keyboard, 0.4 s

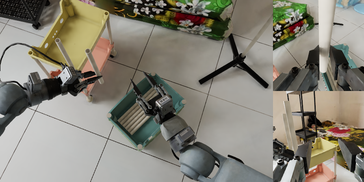R 7 752 306, -54 -1 84, 84 0 54, 44. L -133 859 361, 81 39 43, 47 -1 -88, 15. Camera 1334, 0 94 33, 100 0 0

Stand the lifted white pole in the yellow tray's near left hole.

L> a48 r2 s15 e2 l2 x15
